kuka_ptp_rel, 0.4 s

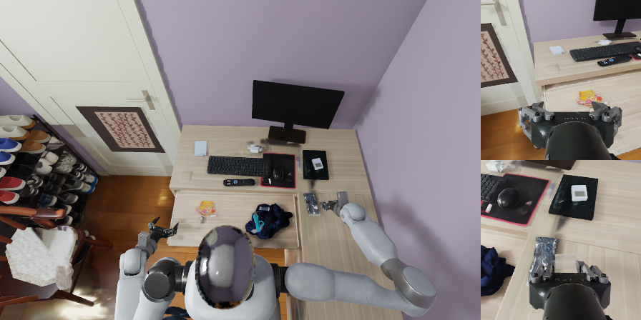R joints 31 -4 -93 104 81 -32 0, 439 -474 138, 53 10 -84, 18 -98 0, 43. L joints 128 -72 -75 -137 -28 31 30, 305 346 202, 80 -20 -57, -25 -97 -2, 102. Camera -100 -45 1422, 53 3 -85, 2 -100 -2

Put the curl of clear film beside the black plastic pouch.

R: PTP_REL {A1 -1.10, A2 0.33, A3 -1.04, A4 -3.74, A5 -0.46, A6 2.90, A7 -2.28}
R: GRIP(32.8)
L: GRIP(101.8)
